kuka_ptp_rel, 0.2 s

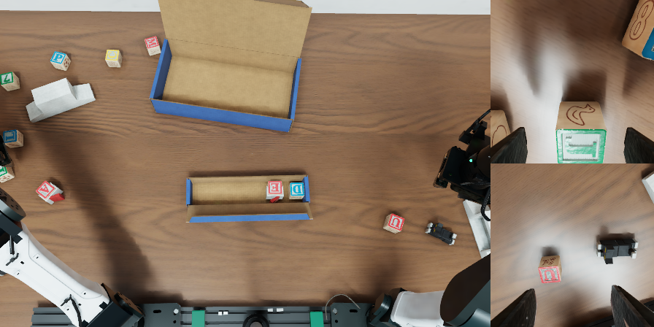R joints -26 92 73 -72 -1 -1, 247 -372 154, 0 0 -100, -44 -90 0, 49. L joints 44 132 106 -62 1 19, 318 568 38, 1 1 -100, 45 -89 -1, 64. Camera 40 41 903, 32 -2 -95, 0 -100 2

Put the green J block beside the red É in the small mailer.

R: GRIP(50.5)
L: PTP_REL {A1 -0.02, A2 -0.06, A3 -0.14, A4 0.09, A5 0.00, A6 -0.02}
L: GRIP(63.9)
